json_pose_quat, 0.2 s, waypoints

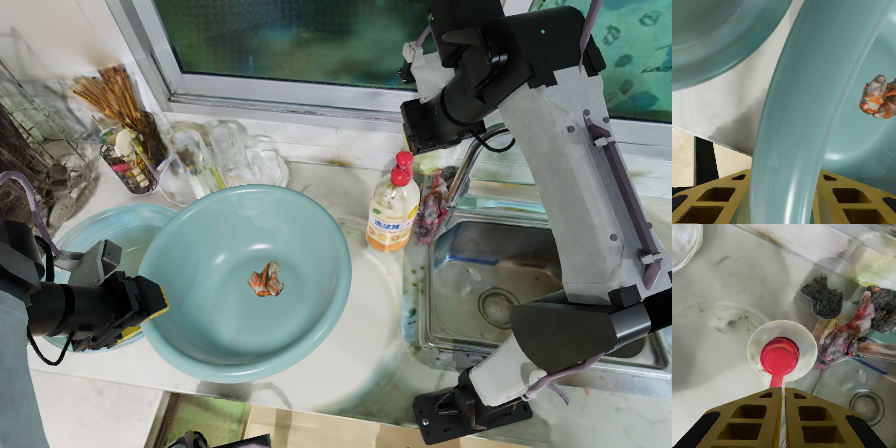R 353 -191 325, 48 5 -87, 11 -99 0, 0. L 210 241 213, 21 -37 -90, 27 -87 42, 25. Camera -12 18 713, 53 -11 -84, -21 -98 0
{"right": {"position": [0.353, -0.191, 0.325], "rotation": [0.015, -0.967, -0.053, -0.250], "gripper": 0.000}, "left": {"position": [0.210, 0.241, 0.213], "rotation": [0.207, 0.963, 0.156, 0.077], "gripper": 0.025}}

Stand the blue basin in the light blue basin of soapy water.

{"right": {"position": [0.353, -0.191, 0.326], "rotation": [0.013, -0.967, -0.052, -0.251], "gripper": 0.001}, "left": {"position": [0.213, 0.291, 0.237], "rotation": [0.181, 0.923, 0.319, 0.118], "gripper": 0.000}}
